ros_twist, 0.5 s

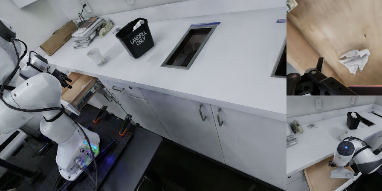R 300 566 -43, 19 -14 -97, 58 82 -1, 87. Camera -19 -665 533, 41 63 -66, 51 -76 -41

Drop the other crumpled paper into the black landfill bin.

twist: {linear: {x: 0.077, y: -0.031, z: -0.091}, angular: {x: -0.15, y: -0.21, z: 0.01}}
gripper: {position: 0.088}
